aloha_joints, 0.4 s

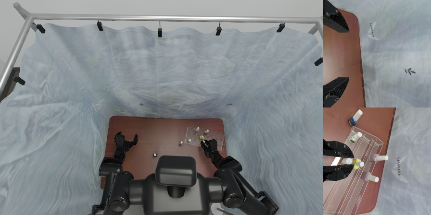R joints 36 -46 8 -119 -40 21 -15, 319 -279 115, 69 16 -71, 23 -97 1, 16. L joints 36 23 13 -135 24 39 -3, 377 288 226, 81 -15 -56, -18 -98 1, 105. Camera 28 54 1486, 40 -1 -92, -3 -100 0
[0.625, 0.395, 0.222, -2.355, 0.415, 0.681, -0.059, 1.00, 0.633, -0.803, 0.143, -2.085, -0.698, 0.368, -0.263, 0.15]

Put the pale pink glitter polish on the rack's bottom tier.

[0.625, 0.395, 0.222, -2.355, 0.415, 0.681, -0.059, 1.00, 0.617, -0.791, 0.156, -2.054, -0.685, 0.355, -0.250, 0.00]
